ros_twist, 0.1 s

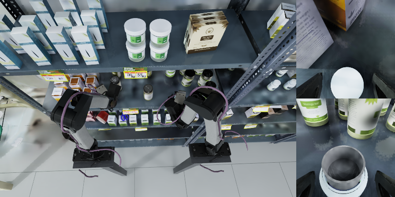R 324 -180 23, 90 -25 -35, -26 -96 1, 73. L 332 281 16, 53 41 -74, 59 -81 -2, 63. Camera -158 25 905, 48 -2 -88, -4 -100 0

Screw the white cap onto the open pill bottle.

right_twist: {linear: {x: 0.001, y: 0.005, z: -0.001}, angular: {x: 0.00, y: 0.00, z: 0.00}}
right_gripper: {position: 0.073}
left_twist: {linear: {x: 0.000, y: 0.004, z: 0.000}, angular: {x: 0.00, y: 0.00, z: 0.00}}
left_gripper: {position: 0.063}
